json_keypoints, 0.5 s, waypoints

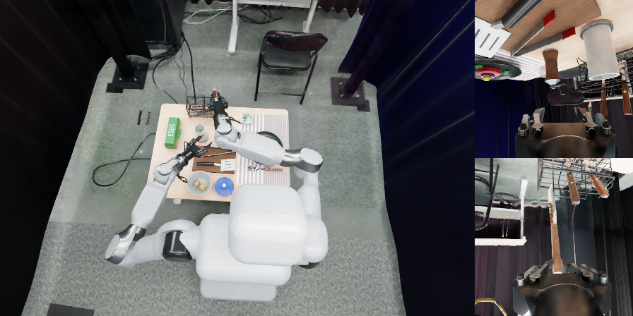R 693 166 344, 93 25 -26, -26 96 0, 15. L 519 201 177, 77 -57 -29, 60 79 6, 55. Camera -21 28 1351, 35 1 -94, 5 -100 1
{"right": {"points": [581.7, 135.8, 375.3, 698.0, 149.3, 343.7, 688.8, 183.2, 343.7]}, "left": {"points": [425.8, 269.4, 211.4, 541.2, 231.2, 179.3, 495.8, 171.6, 174.9]}}

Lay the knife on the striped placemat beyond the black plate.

{"right": {"points": [585.2, 77.4, 398.5, 690.3, 88.2, 340.7, 689.6, 107.4, 346.5]}, "left": {"points": [489.6, 206.1, 156.5, 599.0, 178.9, 97.5, 549.9, 110.4, 98.3]}}
